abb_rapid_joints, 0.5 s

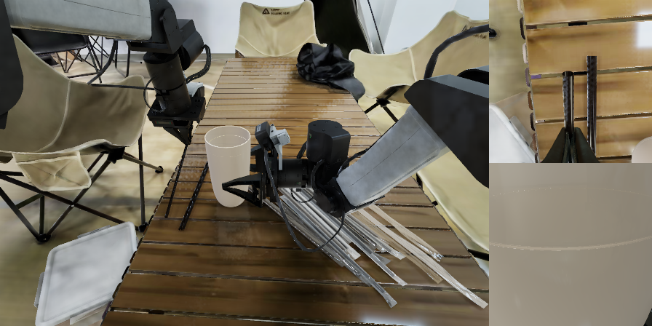R joints 30 145 80 59 -61 -4, 403 94 70, -2 100 -5, 100 1 -1, 78. L joints -13 127 113 -62 -3 -12, 480 208 100, 25 0 -97, -1 -100 0, 4. Camera 10 16 387, 80 11 -59, 12 -99 -2
T_ROB_R: MoveAbsJ [30.1,144.6,80.3,59.1,-60.5,-3.7], vmax, fine, tool0;
T_ROB_R: g_MoveTo 77.5;
T_ROB_L: MoveAbsJ [-13.2,127.4,113.1,-61.9,-3.3,-12.3], vmax, fine, tool0;
T_ROB_L: g_MoveTo 4.4;

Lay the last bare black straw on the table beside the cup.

T_ROB_R: MoveAbsJ [30.0,144.3,80.1,58.4,-60.5,-4.3], vmax, fine, tool0;
T_ROB_R: g_MoveTo 98.2;
T_ROB_L: MoveAbsJ [-12.3,139.8,127.5,-71.8,-1.5,-11.7], vmax, fine, tool0;
T_ROB_L: g_MoveTo 2.7;
